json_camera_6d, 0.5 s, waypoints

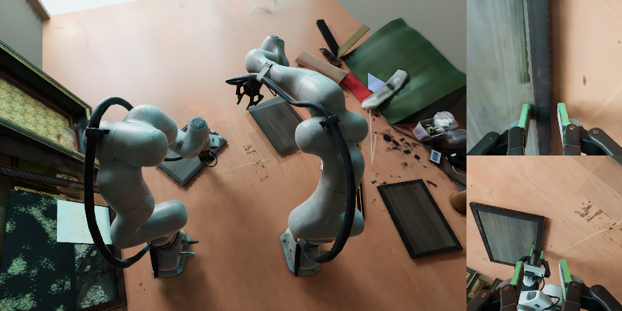R 51 -254 1183, -36 63 68, 85 53 -4, 50. L -156 27 1280, -2 48 88, 78 56 -29, 39. Camera 1168, 2 -48 -88
{"right": {"position": [0.051, -0.254, 1.183], "rotation": [0.390, -0.563, 0.728, 0.846, 0.531, -0.043], "gripper": 0.050}, "left": {"position": [-0.156, 0.027, 1.280], "rotation": [0.625, -0.680, 0.384, 0.781, 0.556, -0.285], "gripper": 0.039}}

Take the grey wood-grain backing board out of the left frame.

{"right": {"position": [0.051, -0.254, 1.183], "rotation": [0.390, -0.564, 0.728, 0.846, 0.531, -0.043], "gripper": 0.050}, "left": {"position": [-0.155, 0.027, 1.287], "rotation": [0.619, -0.684, 0.386, 0.785, 0.553, -0.281], "gripper": 0.000}}
